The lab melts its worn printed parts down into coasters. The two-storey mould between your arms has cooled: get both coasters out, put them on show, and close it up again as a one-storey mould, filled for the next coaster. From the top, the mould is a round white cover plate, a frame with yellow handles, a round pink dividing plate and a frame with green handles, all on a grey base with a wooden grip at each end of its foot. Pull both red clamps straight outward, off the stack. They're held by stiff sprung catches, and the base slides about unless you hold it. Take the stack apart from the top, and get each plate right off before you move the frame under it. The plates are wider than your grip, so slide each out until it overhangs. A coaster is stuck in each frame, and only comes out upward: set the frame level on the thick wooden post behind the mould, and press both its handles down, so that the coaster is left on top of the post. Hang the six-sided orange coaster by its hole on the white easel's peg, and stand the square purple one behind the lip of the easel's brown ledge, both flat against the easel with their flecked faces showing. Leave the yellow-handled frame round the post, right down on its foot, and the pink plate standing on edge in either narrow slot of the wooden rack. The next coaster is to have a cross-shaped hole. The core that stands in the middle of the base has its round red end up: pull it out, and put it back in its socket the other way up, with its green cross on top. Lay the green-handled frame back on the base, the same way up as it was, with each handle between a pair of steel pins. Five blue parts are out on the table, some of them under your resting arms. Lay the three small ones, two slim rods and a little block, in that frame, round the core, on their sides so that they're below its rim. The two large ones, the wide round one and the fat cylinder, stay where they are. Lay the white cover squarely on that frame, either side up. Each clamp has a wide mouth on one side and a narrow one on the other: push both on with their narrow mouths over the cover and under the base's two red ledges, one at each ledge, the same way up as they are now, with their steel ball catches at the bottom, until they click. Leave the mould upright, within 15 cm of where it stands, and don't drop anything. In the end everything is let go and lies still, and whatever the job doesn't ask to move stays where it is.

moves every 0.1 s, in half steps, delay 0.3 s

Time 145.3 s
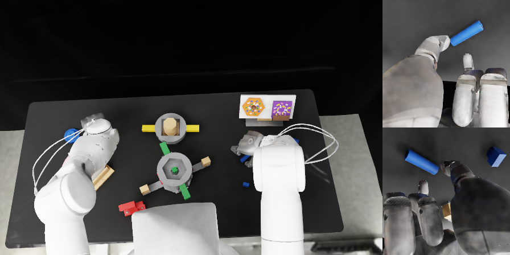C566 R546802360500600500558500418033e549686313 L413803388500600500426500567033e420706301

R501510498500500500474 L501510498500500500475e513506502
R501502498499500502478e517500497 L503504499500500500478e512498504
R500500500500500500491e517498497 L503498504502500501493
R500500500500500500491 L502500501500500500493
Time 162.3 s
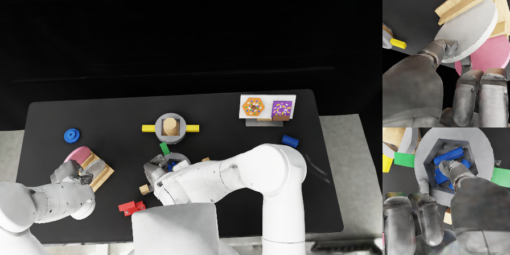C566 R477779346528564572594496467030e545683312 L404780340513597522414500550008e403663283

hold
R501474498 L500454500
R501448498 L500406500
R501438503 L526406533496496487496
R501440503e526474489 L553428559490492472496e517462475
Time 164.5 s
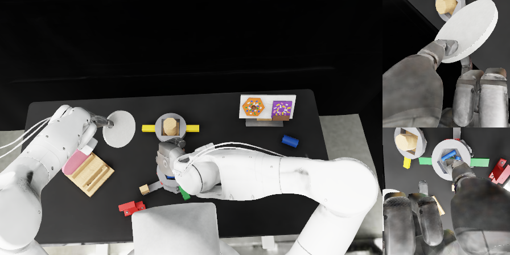C566 R487741340517582554589510456040e577669299 L431742367557582508421551532008e412651279

R461550431459496533500e523572516
R461546426455498535500e523582512
R462540425451502538500e527588505
R466532426447506542500e530594498
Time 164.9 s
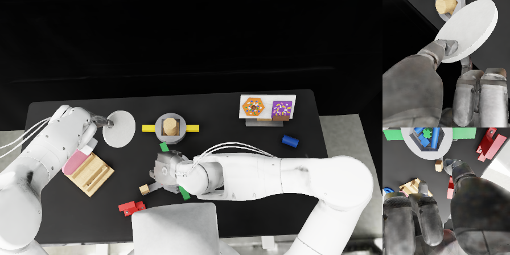C566 R479751328499595532588516456040e581680303 L431742367557582508421551532008e412651279

R469522433448510545500e531596487
R476516441448514545500e534594477
R486512452449518543500e535592466
R495508466450524542500e536586456
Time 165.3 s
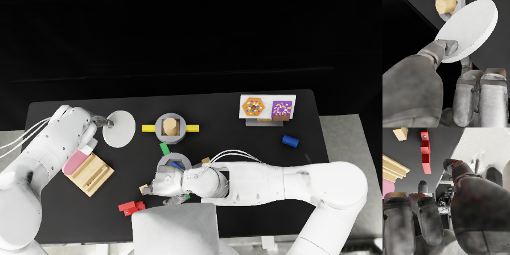C566 R471759313469595497581524446040e587699303 L431742367557582508421551532008e412651279

R506510476450530540500e536578447
R518514487454534537500e537570440
R527520496457536532500e535558435
R537528503460538526500e534548434
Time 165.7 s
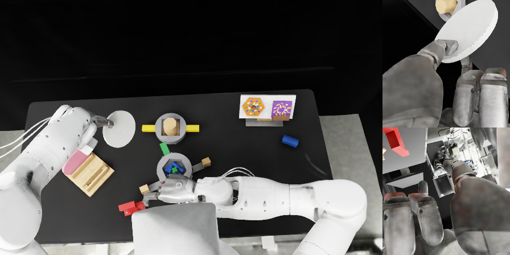C566 R468760304438573472562524425040e594718295 L431742367557582508421551532008e412651279

R545534505464538522500e532536433
R551538506467538517500e531526435
R556542504470538514500e527516438
R557544502475536510500e524508445
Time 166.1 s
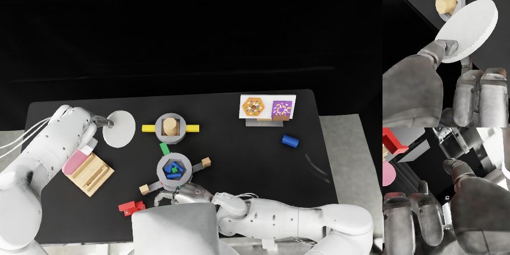C566 R474765303416547474534509406040e601729282 L431742367557582508421551532008e412651279

R556542500477532506500e521502450
R553538498480528503500e519498458
R547534495486524502500e516496465
R539528495489518499500e512496472
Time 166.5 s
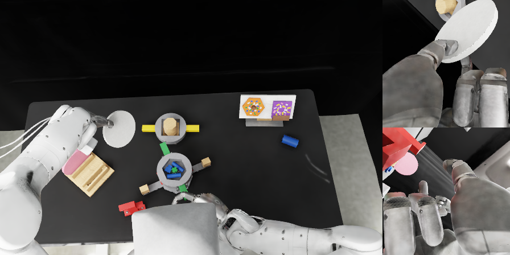C566 R488774305406534492504488401040e607733269 L431742367557582508421551532008e412651279

R527520496492512498500e507496481
R517512497496508500500e505496489
R507504499e502498496
hold
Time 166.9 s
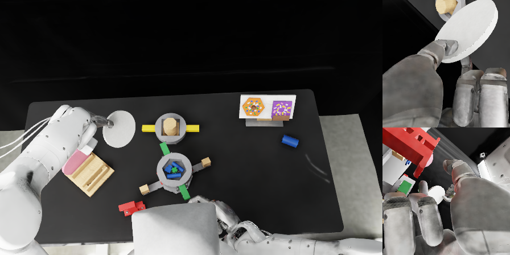C566 R496780304406534502490480403040e610732263 L431742367557582508421551532008e412651279

hold
hold
hold
L521532486491500487496e482520509
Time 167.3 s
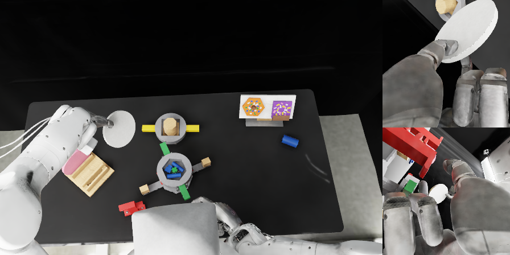C566 R497780304406534504489479403040e610732262 L431742367557582508421551532008e410654280

L560592452475498456496e448562523
L582620427466494435496e425594524
L560588439473494448496e437580513
L521534472490496479496e474534502
L503506495
hold
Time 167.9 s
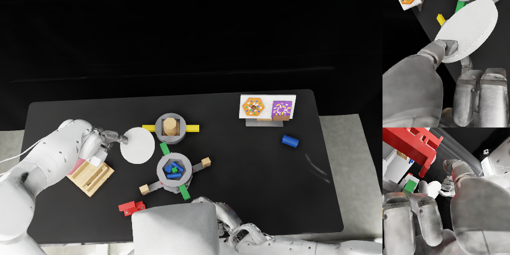C566 R497780304406534504489479403040e610732262 L445761356582557497444581518008e402663282

hold
hold
hold
L514514489494498490496e495514504
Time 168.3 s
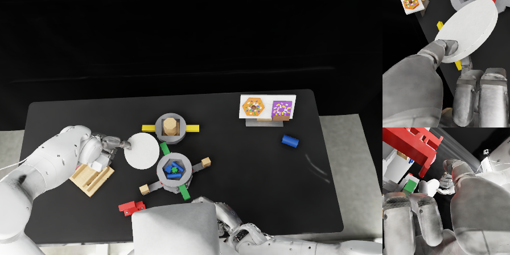C566 R497780304406534504489479403040e610732262 L445761355583556497445582517008e399669283

L543546459481492463496e483544511
L566570433470480435496e469578513
L563572429468470425496e462594508
L544556444473466434496e467586499
L522534466481474459496e478558495
L506514488492490485496e490522497
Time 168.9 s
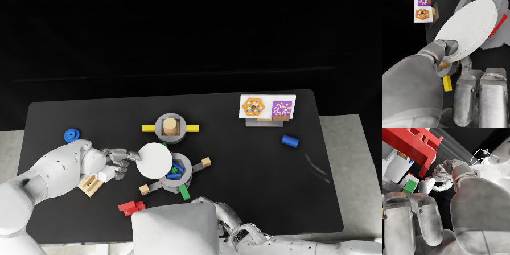C566 R497780304406534504489479403040e610732262 L455771346597524501476597499008e396677284

hold
hold
hold
hold
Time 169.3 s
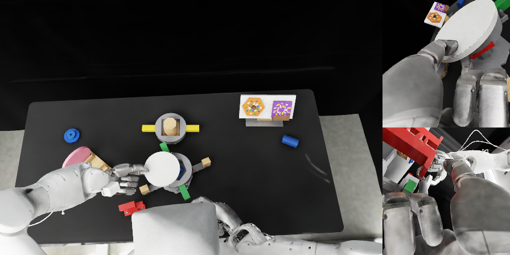C566 R497780304406534504489479403040e610732262 L460777340599501514501599486008e391688284

L502506501
L504512500
L507516499
L507516499
L507516499
L506516501
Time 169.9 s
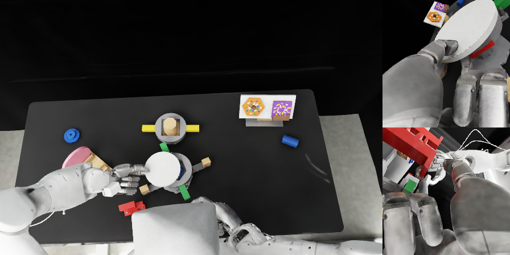C566 R497780304406534504489479403040e610732262 L460779340599500514502599486008e392689285

L504508500500500500528
L503502499500500500528
L500500500500500500518
hold
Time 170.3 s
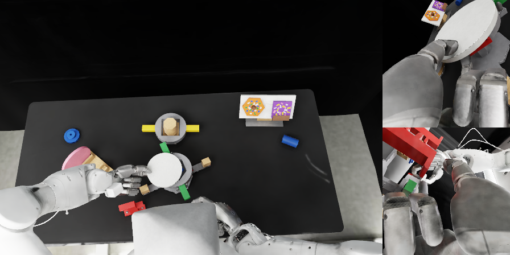C566 R497780304406534504489479403040e610732262 L461782340599500514502599487010e393691286

hold
hold
hold
L488500501
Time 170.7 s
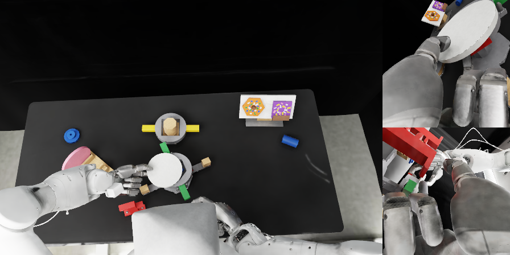C566 R497780304406534504489479403040e610732262 L462782340599500514502599487030e393691286

L476500499
L471500499
L470500501
L471500499
L485500499500500500476
L497500501500500500476
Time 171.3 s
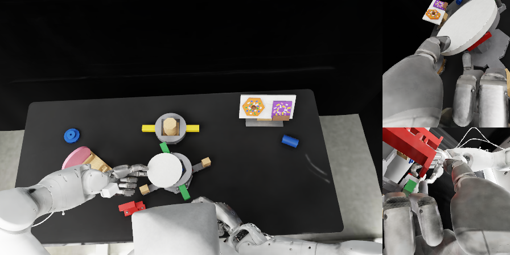C566 R497780304406534504489479403040e610732262 L457782340599500514502599487030e392691285

L500500500500500500493
L500500500500500500505
hold
hold
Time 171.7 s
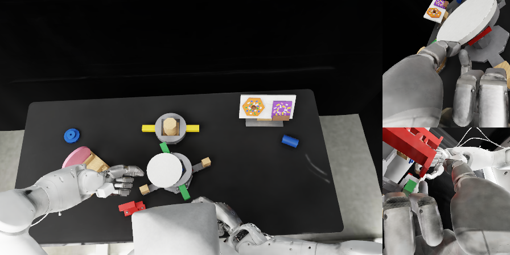C566 R497780304406534504489479403040e610732262 L454782340599500514502599487002e391691284

hold
L511500501
L523500503
L521500502
L521502502
L527502505
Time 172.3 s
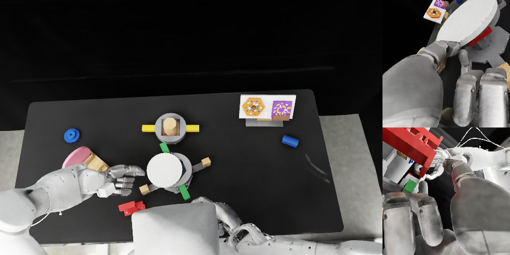C566 R497780304406534504489479403040e610732262 L456782341599500514502599487002e391691285

L521500502
L521500502
L525500504
L521500502
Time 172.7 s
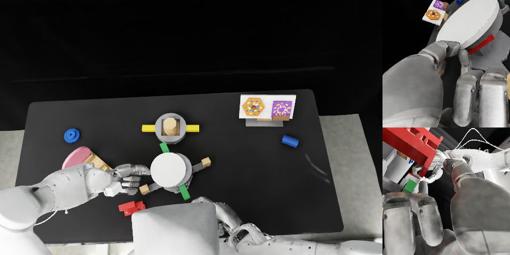C566 R497780304406534504489479403040e610732262 L461782341599500514502599487002e393692286

L498492499
L479484498
L470444498500500500540
L470410498500500500540
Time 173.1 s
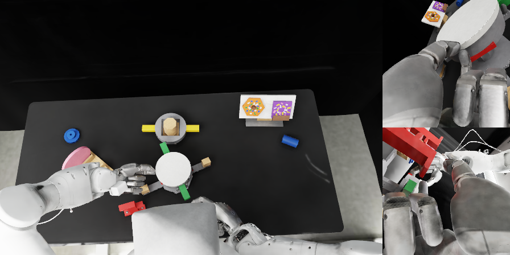C566 R497780304406534504489479403040e610732262 L465782342599500514502599487002e394691287

L487414464516502508520
L506430427531506514505
L510434420534508513500
L511432418533508515500
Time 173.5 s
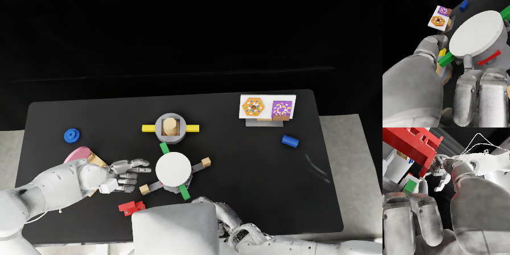C566 R497780304406534504489479403040e610732262 L460769339599501513500599488039e389683280

L512432419533506515500
L511432420534506513500
L508458459520504506500
L503484495506500501500
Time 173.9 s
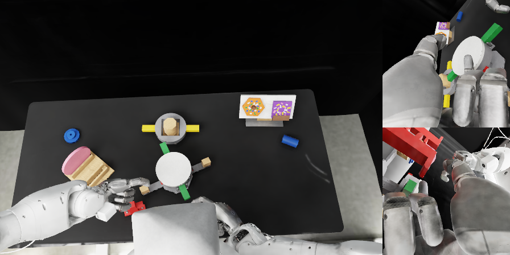C566 R497780304406534504489479403040e610732262 L462754318599511508488598515042e380672262

hold
hold
hold
hold
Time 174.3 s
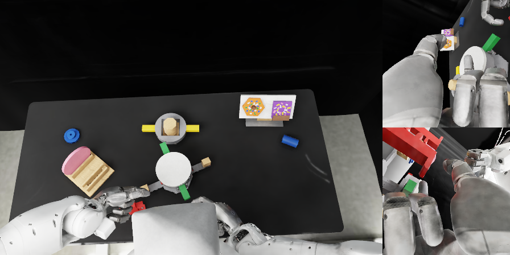C566 R497780304406534504489479403040e610732262 L463749313599513507485596524042e377670252

L498504504e499504502
L491512509507500504500e496510503
L483522516516500508500e494516504
L475530523521498511500e493524505
L468536528527498514500e491530504
L462542530532500516500e489536503
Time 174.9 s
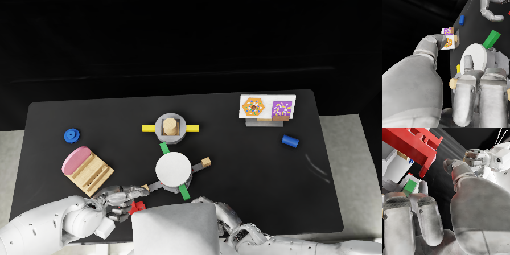C566 R497780304406534504489479403040e610732262 L462750314598515508483594528042e377671252

L460546526536502518500e487540503
L456548520539502520500e487542498
L454548515543504522500e488544494
L456546507543508522500e487544491
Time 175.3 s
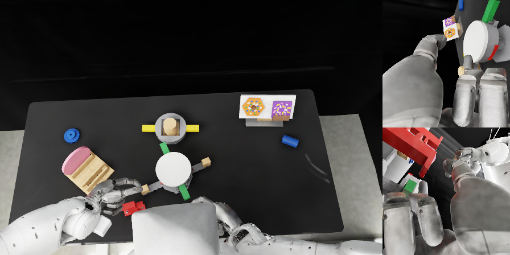C566 R497780304406534504489479403040e610732262 L455758320596524512473583549042e374678253

L458546494542510524500e488542487
L462544483540512523500e490538484
L467542472536514521500e491536482
L473540466535516520500e492532480
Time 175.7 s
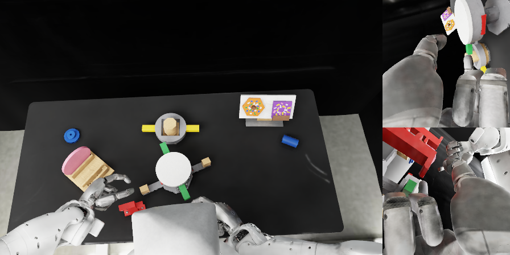C566 R497780304406534504489479403040e610732262 L444769323591537518463553576042e372688251

L477536461531516518500e494528481
L482532457526516515500e496522482
L486526461520516513500e497516485
L490518470513512509500e497510489
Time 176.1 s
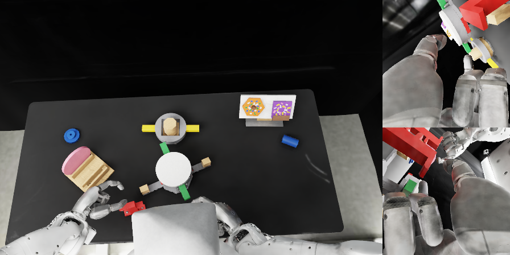C566 R497780304406534504489479403040e610732262 L438776317587545518467528590042e370694248

L496510482507506504500e499506493
L499504493e499502497
hold
hold
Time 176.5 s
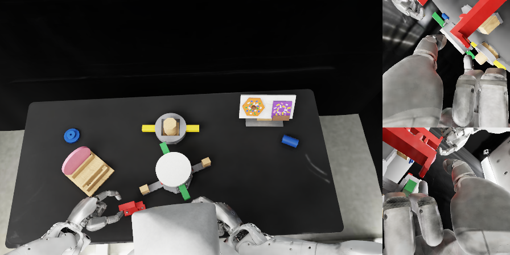C566 R497780304406534504489479403040e610732262 L436781310585550516475513596042e369697245

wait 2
R494510499 L505510503
R487522498 L512520504
R483524498 L515524501
R485524499 L514526503e503524513
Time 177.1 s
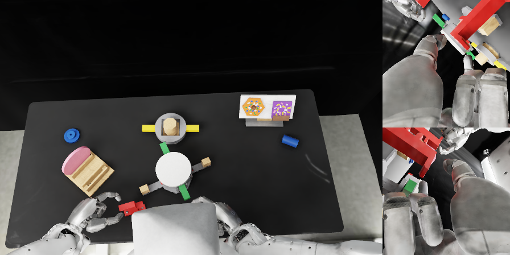C566 R496781304406534504489479403040e610733262 L436782310585550516475512596042e370698246

R487522498 L514524503e501528503
R486522497e488526489 L513526497
R483522498e487528486 L515524501
R484526496 L516526504
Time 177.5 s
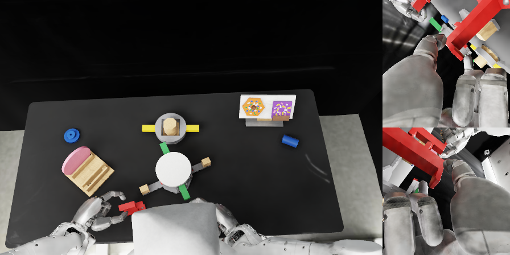C566 R493787304406534504489479403040e607738263 L439787311585549516475512596042e371702252

R485524499 L514526503e504528505
R485522499 L514522503e503528495
R492510498500500500460 L505516498497500501460
R496502498500500500460e499506488 L503504499499500502460
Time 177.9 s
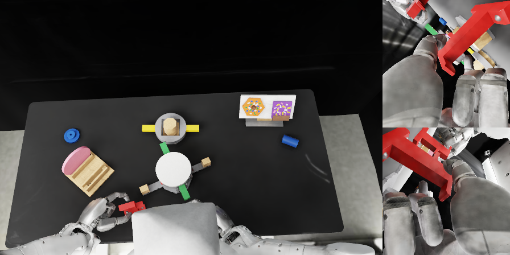C566 R491791304406534504489479403040e604742262 L442791312585549516475511596042e372705255

R500500500498500499485e501504489 L500500500500500500486
R499500497498500499485 L500500500500500500487
R498500499500500500485 L500500500500500500487
hold
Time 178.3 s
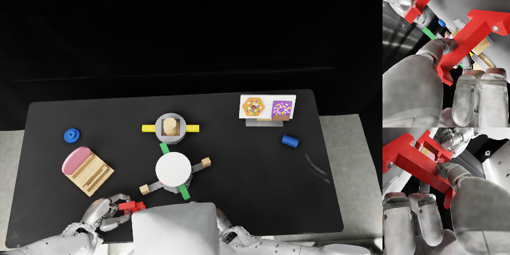C566 R489793304406534504489479403018e603745261 L443794312585550516475512596016e372708254

R500454500 L500474500
R500406500 L500450500
R538410517503486499490 L496438503
R573434533501472498490 L497440501
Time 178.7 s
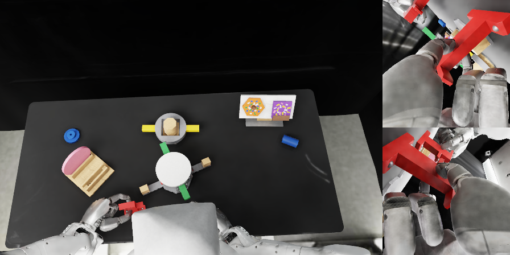C566 R489789303406534503489478403018e605741261 L443792311585550516475512596016e372707252

R586438539501468498490 L508438520500490500490
R584436538503468499490 L518438536500484500490
R582438537503468499490 L520438540502482501490
R584438538501468498490 L520438540502482501490
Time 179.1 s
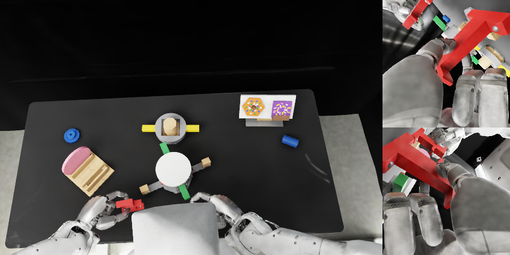C566 R501772308407534487506478403018e613726260 L444779313585550518472513595016e369701245

R547466522500484500490 L511466523503490499490
R512490508 L503490508
hold
hold
